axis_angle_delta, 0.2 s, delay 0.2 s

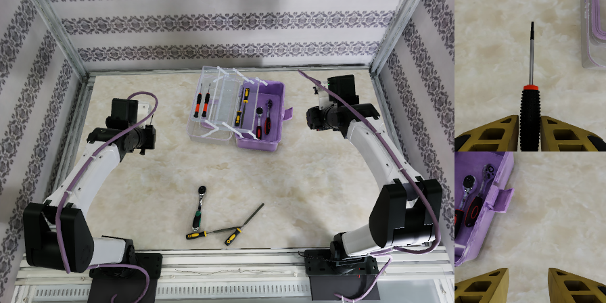R 385 -264 184, 59 7 -81, 15 -99 3, 28. L 349 253 160, 58 -8 -81, -11 -99 2, 13. Camera -170 2 965, 49 1 -87, -1 -100 -2

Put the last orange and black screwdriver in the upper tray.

right position: -3.7 -1.3 0.0; rotation: 0.15 0.40 0.90 7.1; gripper: 2.9
left position: 4.5 -4.4 1.4; rotation: 0.56 0.67 0.49 2.4; gripper: 0.0
